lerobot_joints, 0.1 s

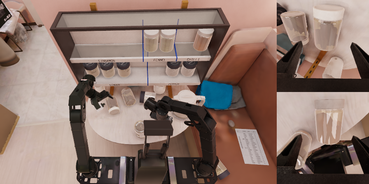R joints 53 110 -86 59 -13 78, 229 -91 415, 16 -5 -99, -44 -90 -3, 99. L joints 2 118 -92 52 -27 160, 386 256 408, 14 -40 -90, -30 85 -43, 98. Camera -173 23 1320, 57 1 -82, -1 -100 -3
{"right_j1.pos": 52.9, "right_j2.pos": 109.6, "right_j3.pos": -85.8, "right_j4.pos": 59.0, "right_j5.pos": -12.5, "right_j6.pos": 77.8, "right_grip.pos": 99, "left_j1.pos": 2.1, "left_j2.pos": 118.2, "left_j3.pos": -91.7, "left_j4.pos": 52.3, "left_j5.pos": -27.0, "left_j6.pos": 159.9, "left_grip.pos": 99}

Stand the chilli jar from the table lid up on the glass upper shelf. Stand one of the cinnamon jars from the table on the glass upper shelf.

{"right_j1.pos": 52.8, "right_j2.pos": 110.7, "right_j3.pos": -85.6, "right_j4.pos": 59.5, "right_j5.pos": -11.2, "right_j6.pos": 77.8, "right_grip.pos": 100, "left_j1.pos": 1.5, "left_j2.pos": 118.8, "left_j3.pos": -92.5, "left_j4.pos": 53.6, "left_j5.pos": -26.1, "left_j6.pos": 161.2, "left_grip.pos": 100}
